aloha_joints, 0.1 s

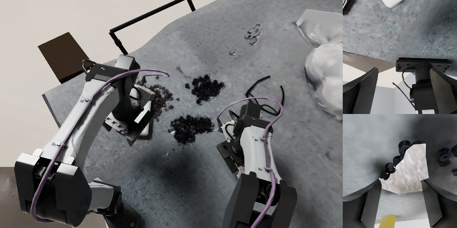R joints 22 124 89 -56 7 -41, 361 -82 15, 4 -12 -99, 89 -45 8, 65. L joints 24 81 67 -77 0 20, 173 270 142, -2 -1 -100, 7 -100 1, 82. Camera 69 -4 814, 34 26 -90, 62 -79 0
[0.423, 1.416, 1.175, -1.347, 0.005, 0.349, 0.94, 0.377, 2.156, 1.550, -0.973, 0.120, -0.715, 0.75]

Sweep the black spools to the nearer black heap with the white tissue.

[0.423, 1.416, 1.175, -1.347, 0.005, 0.349, 0.94, 0.479, 2.211, 1.645, -1.058, 0.043, -0.520, 0.68]
